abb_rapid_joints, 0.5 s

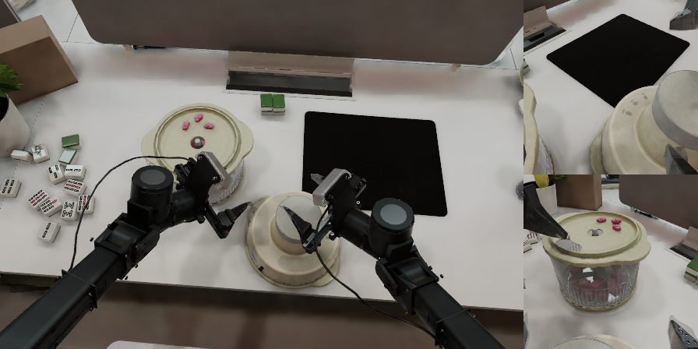R joints 25 82 48 18 -27 -7, 361 -45 227, 57 78 -26, 80 -59 -1, 86. L joints -19 80 52 0 27 13, 368 93 210, 57 -70 -43, -77 -64 3, 86. Camera 62 18 901, 44 3 -90, 8 -100 1
T_ROB_R: MoveAbsJ [25.4,81.9,48.1,18.0,-27.0,-7.4], vmax, fine, tool0;
T_ROB_R: g_MoveTo 86.1;
T_ROB_L: MoveAbsJ [-19.4,79.6,52.1,0.0,27.3,13.3], vmax, fine, tool0;
T_ROB_L: g_MoveTo 86.5;

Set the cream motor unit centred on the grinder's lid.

T_ROB_R: MoveAbsJ [14.5,78.9,37.7,28.0,-49.2,-10.7], vmax, fine, tool0;
T_ROB_R: g_MoveTo 87.8;
T_ROB_L: MoveAbsJ [-25.4,80.5,45.0,15.2,33.6,13.0], vmax, fine, tool0;
T_ROB_L: g_MoveTo 87.8;
